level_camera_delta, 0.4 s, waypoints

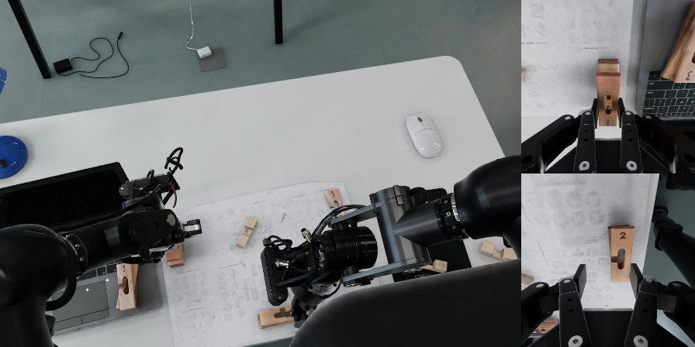R 51 898 186, -25 97 -4, 16 0 -99, 52. L -179 906 309, -5 97 25, -98 0 -21, 28. Camera 964, 0 90 44, 100 0 0

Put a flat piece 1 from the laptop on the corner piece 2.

R495502485500500500501 L500512500500501500487
